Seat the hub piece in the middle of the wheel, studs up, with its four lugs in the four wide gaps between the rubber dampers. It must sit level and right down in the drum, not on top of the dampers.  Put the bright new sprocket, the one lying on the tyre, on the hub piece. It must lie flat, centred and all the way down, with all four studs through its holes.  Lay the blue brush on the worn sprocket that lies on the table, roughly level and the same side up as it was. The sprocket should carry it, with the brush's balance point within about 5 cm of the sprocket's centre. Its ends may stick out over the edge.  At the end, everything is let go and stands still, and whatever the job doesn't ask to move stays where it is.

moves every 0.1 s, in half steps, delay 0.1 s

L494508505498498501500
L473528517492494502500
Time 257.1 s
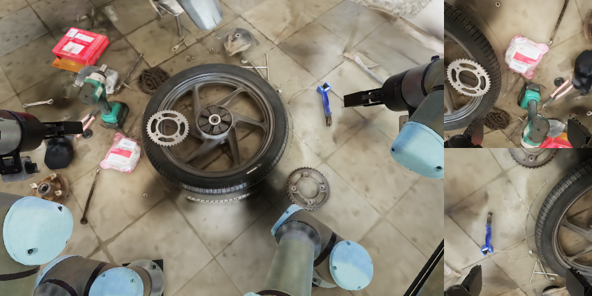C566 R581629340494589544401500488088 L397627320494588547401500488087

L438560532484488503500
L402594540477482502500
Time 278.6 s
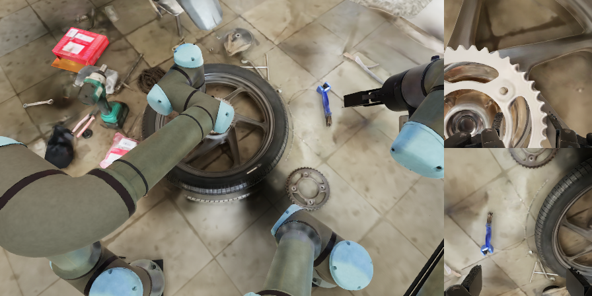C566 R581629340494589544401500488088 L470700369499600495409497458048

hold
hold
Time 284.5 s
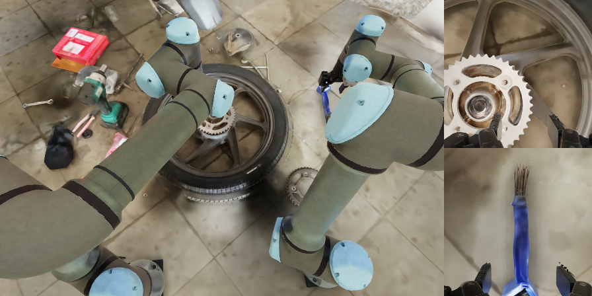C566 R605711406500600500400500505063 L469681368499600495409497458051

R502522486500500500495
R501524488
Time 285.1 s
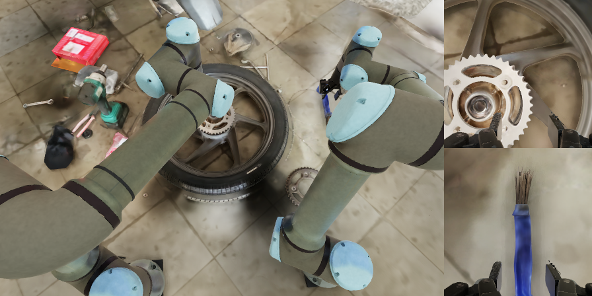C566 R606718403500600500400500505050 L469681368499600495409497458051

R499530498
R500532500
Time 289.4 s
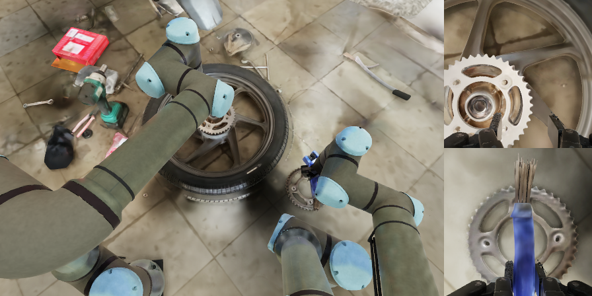C566 R573713313500600500400500505024 L469681368499600495409497458051

R497504495
hold
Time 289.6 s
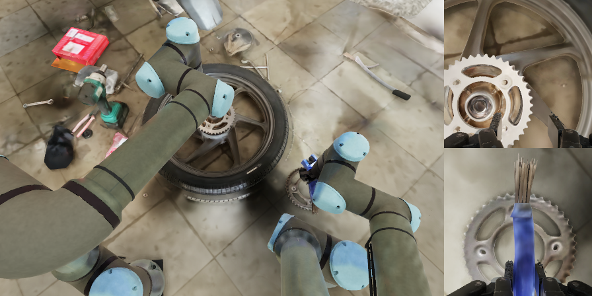C566 R572714311500600500400500505024 L469681368499600495409497458051

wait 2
R504510494
R506518488
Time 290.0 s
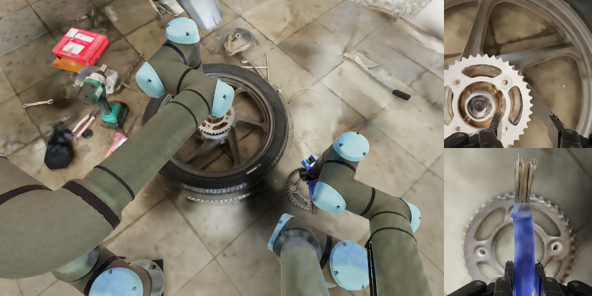C566 R572714311500600500400500505024 L469681368499600495409497458051

R506526488
R504528494
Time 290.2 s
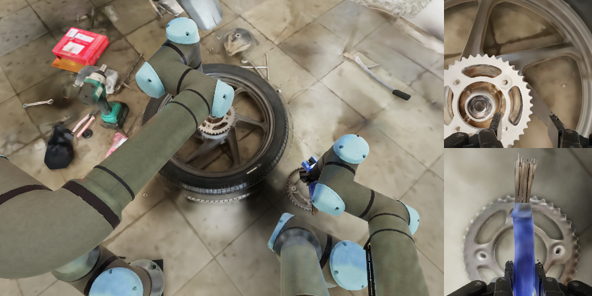C566 R573716310500600500400500505024 L469681368499600495409497458051

R503530496
R501530497
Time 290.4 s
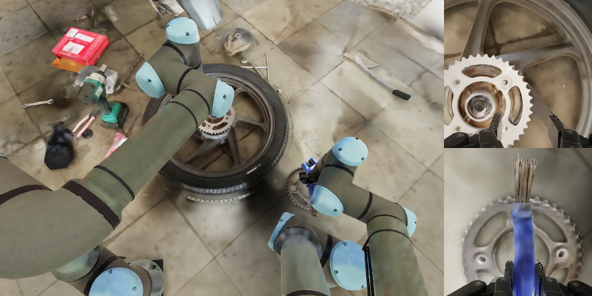C566 R573719310500600500400500505024 L469681368499600495409497458051

R499524498
R499518498
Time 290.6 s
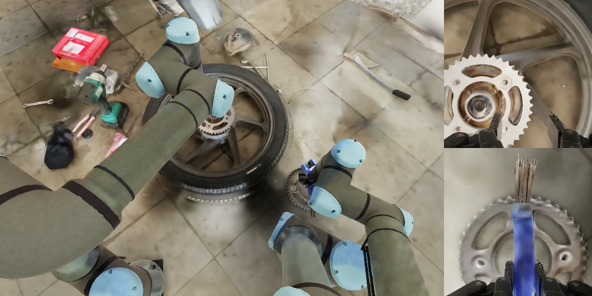C566 R573721309500600500400500505024 L469681368499600495409497458051

R500512500
R500510500
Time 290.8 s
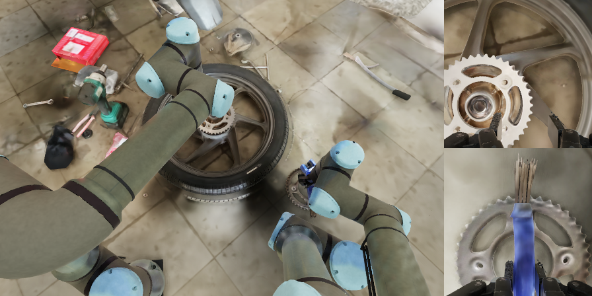C566 R573723309500600500400500505024 L469681368499600495409497458051

R500506500
hold
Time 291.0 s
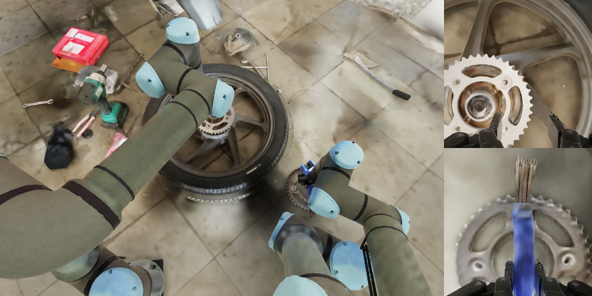C566 R573724309500600500400500505024 L469681368499600495409497458051

R500500500500500500526
R500500500500500500526
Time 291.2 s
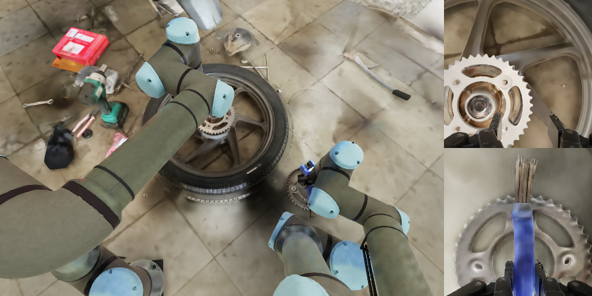C566 R573724309500600500400500505024 L469681368499600495409497458051

R500500500500500500526
R500500500500500500518
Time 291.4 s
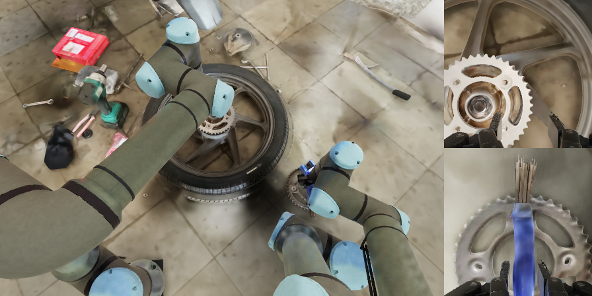C566 R573724309500600500400500505038 L469681368499600495409497458051

R500500500500500500506
hold
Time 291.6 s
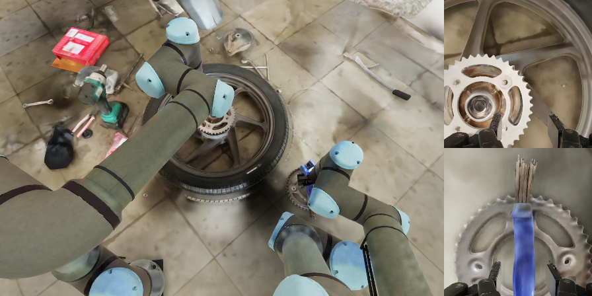C566 R573724309500600500400500505050 L469681368499600495409497458051

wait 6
R500488500
R500476500
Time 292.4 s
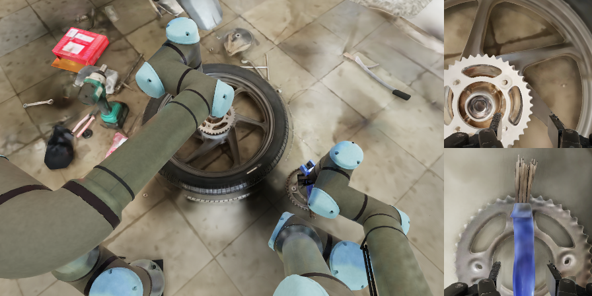C566 R573724309500600500400500505050 L469681368499600495409497458051

R500466500
R500468500
